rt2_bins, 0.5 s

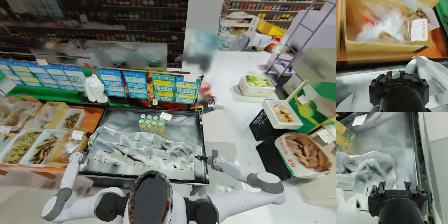R 439 -304 81, 43 38 -82, 0 -91 -42, 56. L 423 758 56, 51 34 -79, 86 -16 49, 21. Camera -54 -49 1323, 63 4 -77, 7 -100 1

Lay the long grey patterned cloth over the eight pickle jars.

0 137 137 111 130 129 128 127 128 128 128 128 128 128 255
